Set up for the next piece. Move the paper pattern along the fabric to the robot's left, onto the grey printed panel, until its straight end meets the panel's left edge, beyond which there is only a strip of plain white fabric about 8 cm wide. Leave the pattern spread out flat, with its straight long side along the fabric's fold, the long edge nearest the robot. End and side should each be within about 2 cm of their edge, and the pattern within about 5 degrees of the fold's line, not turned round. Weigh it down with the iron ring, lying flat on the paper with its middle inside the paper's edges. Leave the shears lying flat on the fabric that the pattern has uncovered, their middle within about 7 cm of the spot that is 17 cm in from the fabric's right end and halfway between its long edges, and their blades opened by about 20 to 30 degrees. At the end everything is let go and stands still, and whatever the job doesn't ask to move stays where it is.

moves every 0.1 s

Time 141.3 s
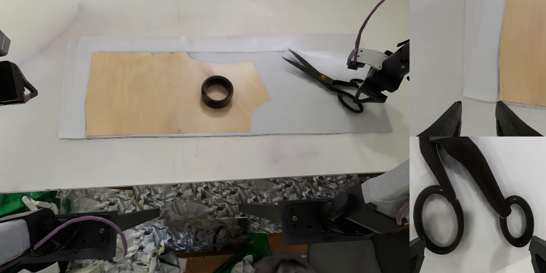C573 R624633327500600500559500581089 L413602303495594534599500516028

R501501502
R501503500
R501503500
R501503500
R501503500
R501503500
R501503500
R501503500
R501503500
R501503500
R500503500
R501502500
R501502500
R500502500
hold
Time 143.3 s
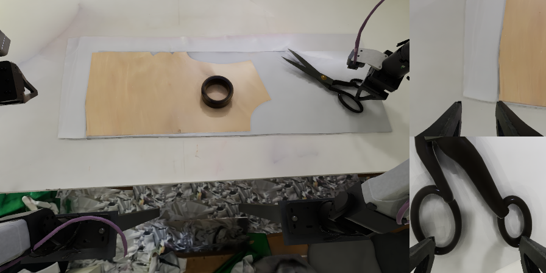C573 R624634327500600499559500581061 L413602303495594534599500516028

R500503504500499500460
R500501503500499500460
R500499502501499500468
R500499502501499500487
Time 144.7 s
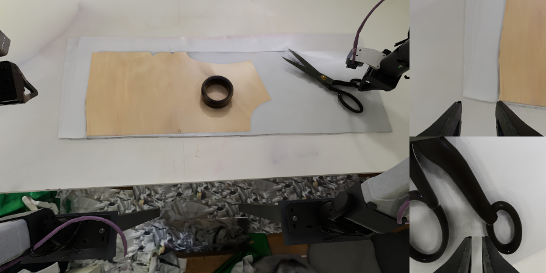C573 R625635329502600502558498581008 L413602303495594534599500516028

R496516494497500502500
R496515494497500502500
R496512494
R497508494
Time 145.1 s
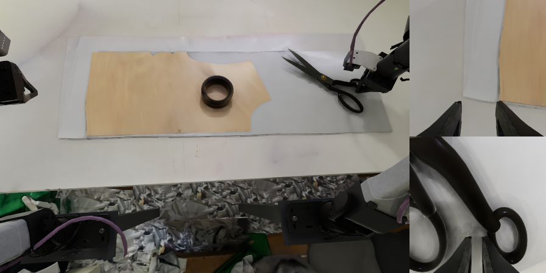C573 R625638329501600501558498581008 L413602303495594534599500516028

R497506494
R496506493
R496506493
R496506494
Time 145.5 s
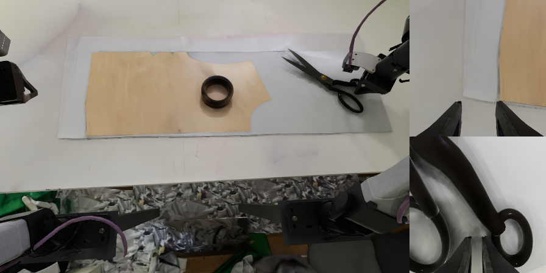C573 R625639328501600500558500581008 L413602303495594534599500516028

R498503497
R498502499
hold
hold
hold
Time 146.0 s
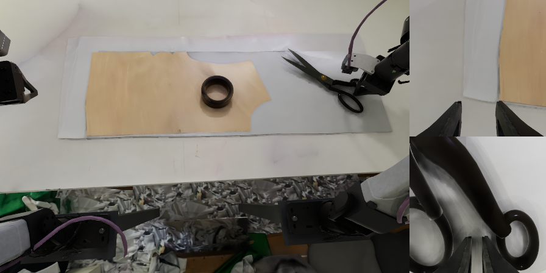C573 R624639328500600499558500581008 L413602303495594534599500516028

R499501500500501500530
R500500500500501500530
R500500500500501500517
hold
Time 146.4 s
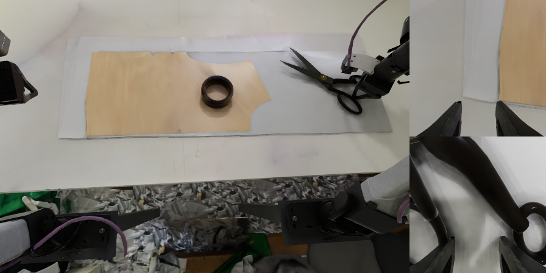C573 R624640328500600499558501581037 L413602303495594534599500516028

hold
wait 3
R500478500
R501456500
R507437497
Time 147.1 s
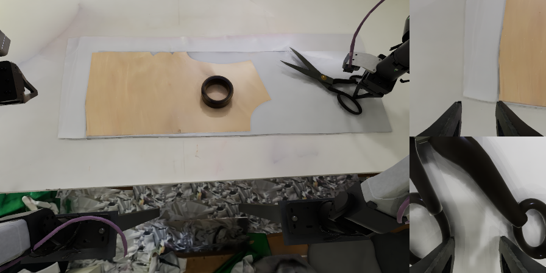C573 R624636328499600498559502581037 L413602303495594534599500516028

R512423495
R516417489
R519417482
R511441482
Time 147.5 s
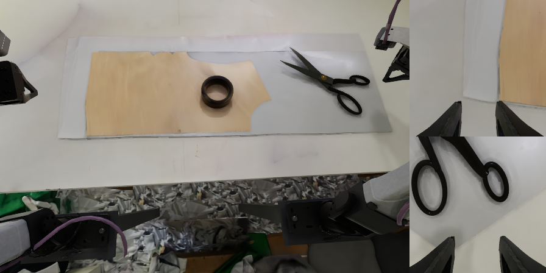C573 R631615328501600501561498579037 L413602303495594534599500516028

R501464483498497501500
R494481486498496501500
R494486492499496501500
R496486495501497500500
